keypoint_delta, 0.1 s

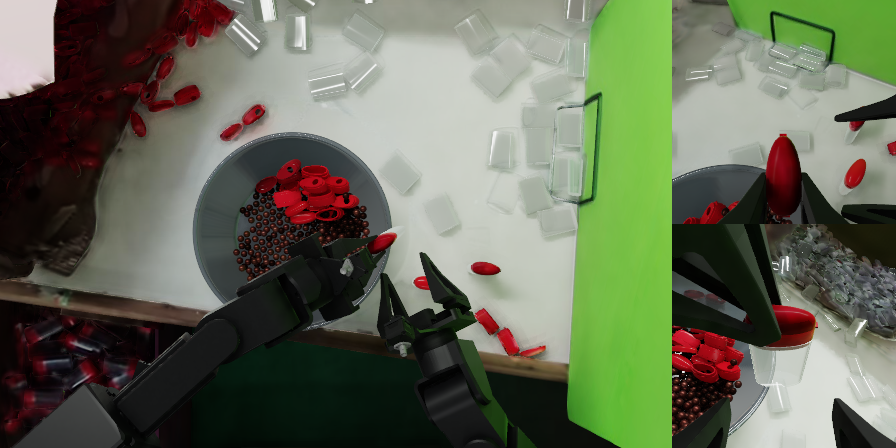R 87 1105 3, -33 31 89, 80 -41 44, 56. L 44 1081 32, 73 53 43, 47 7 -88, 18. Camera 1298, 0 100 6, 100 0 0

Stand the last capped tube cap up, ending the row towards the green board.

R500500500496502498504498502 L502502497495496513509499488
